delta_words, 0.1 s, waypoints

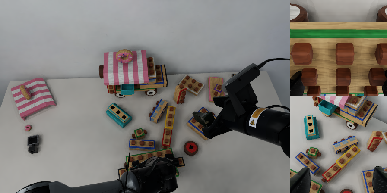R 151 458 258, -42 68 60, 81 -2 59, 61. L 22 711 194, -8 93 37, -98 -1 -20, 77. Camera 800, 0 84 54, 100 0 0

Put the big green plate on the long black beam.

R left 1 down 1 tipaway 0 open 1 L tipaway 0 open 13
